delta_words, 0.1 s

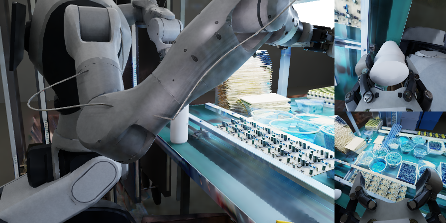R 321 8 679, 74 24 63, 65 0 -76, 126. L 42 192 967, 19 94 -28, -83 0 -56, 73. Camera 334, 0 23 97, 100 0 0

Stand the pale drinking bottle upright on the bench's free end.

L right 1 up 3 tipaway 0 close 41
